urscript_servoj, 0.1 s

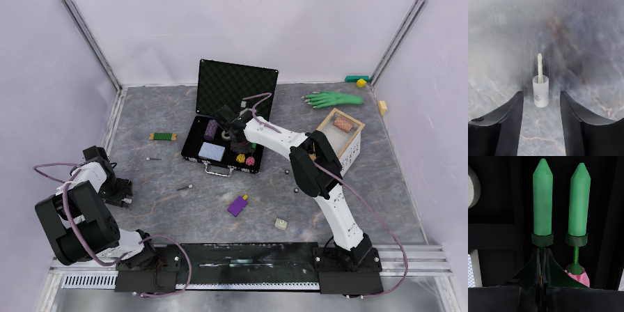R joints 44 134 109 -50 24 54, 388 7 32, 46 -12 -88, -24 -97 1, 4. L joints 29 82 42 -40 -11 -50, 194 421 20, 3 24 -97, 98 -17 -1, 37. Camera -112 15 859, 49 3 -87, 1 -100 -3
servoj([0.7602, 2.3304, 1.9062, -0.8723, 0.4123, 0.9378]) # right
rq_move(244) # right
servoj([0.5090, 1.4371, 0.7267, -0.7012, -0.1996, -0.8714]) # left
rq_move(152) # left

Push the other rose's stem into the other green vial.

servoj([0.7607, 2.3301, 1.9096, -0.8761, 0.4176, 0.9385]) # right
rq_move(255) # right
servoj([0.5141, 1.4551, 0.7250, -0.6867, -0.2025, -0.8692]) # left
rq_move(154) # left
